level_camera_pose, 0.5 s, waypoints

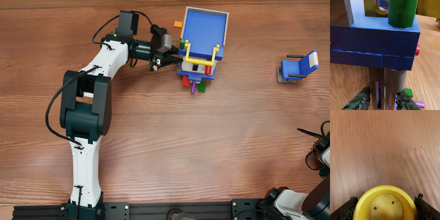R 532 868 115, 61 78 -14, -23 0 -97, 50. L 46 765 439, 97 24 -4, -5 1 -100, 22. Camera 899, 0 95 33, 100 0 0
R633717279561578486477500403050 L511691360597524496495501400022

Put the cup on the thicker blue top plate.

R631702282563578500500500400043 L511691360597524496495501400020
